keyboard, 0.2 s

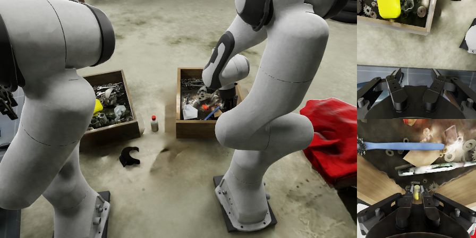R 248 710 735, 24 94 -24, 65 3 76, 13. L -595 521 568, -1 100 0, 47 1 -88, 70. Camera 794, 0 71 71, 100 0 0

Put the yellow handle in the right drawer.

R> x13 L> x1
